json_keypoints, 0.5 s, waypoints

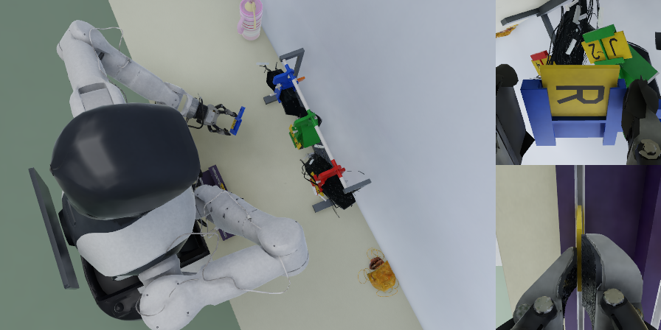R 149 27 61, 0 25 -97, 100 2 1, 2. L 338 236 112, 71 -55 -43, 70 63 35, 60. Camera 193 -221 1330, 11 23 -97, 92 -40 1
{"right": {"points": [148.8, -3.4, 177.0, 138.0, 26.8, 60.9, 160.1, 27.2, 61.0]}, "left": {"points": [252.1, 302.3, 164.2, 365.7, 261.3, 126.4, 310.0, 211.1, 98.3]}}

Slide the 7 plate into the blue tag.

{"right": {"points": [151.1, -2.8, 193.2, 141.6, 28.4, 77.3, 161.6, 28.7, 77.5]}, "left": {"points": [252.4, 302.6, 164.2, 351.8, 248.8, 119.3, 323.9, 223.8, 105.3]}}
